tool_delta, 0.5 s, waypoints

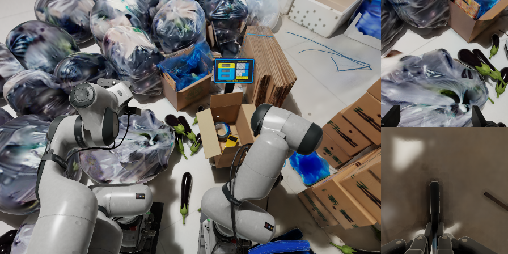R 416 1262 340, 6 98 -17, 30 -18 -94, 11. L -253 753 516, 5 88 47, 99 1 -12, 89. Camera 1277, 2 86 51, 100 -2 0

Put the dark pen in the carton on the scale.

R500518400500500500489
